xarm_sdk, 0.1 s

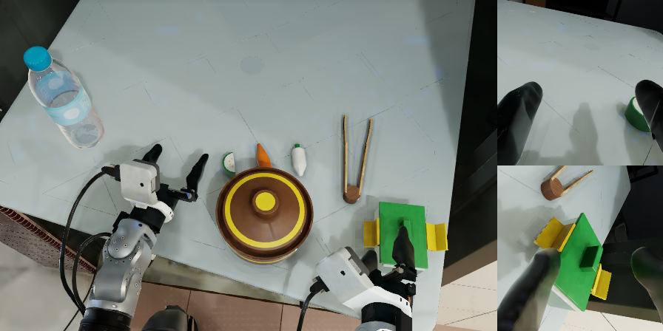R 267 -199 94, 90 -17 -39, 27 -47 84, 50. L 391 113 59, 96 -24 -12, -21 -96 17, 71. Camera 88 -32 681, 43 5 -90, 11 -99 0
right.set_servo_cartesian([267.2, -199.5, 94.2, 115.0, -22.3, 69.3])
right.set_gripper_position(607)
left.set_servo_cartesian([391.1, 113.0, 59.0, 126.4, -77.9, 40.5])
left.set_gripper_position(850)

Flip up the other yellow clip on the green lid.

right.set_servo_cartesian([269.0, -198.9, 93.8, 114.7, -22.5, 69.3])
right.set_gripper_position(614)
left.set_servo_cartesian([391.1, 112.9, 59.0, 126.5, -77.9, 40.4])
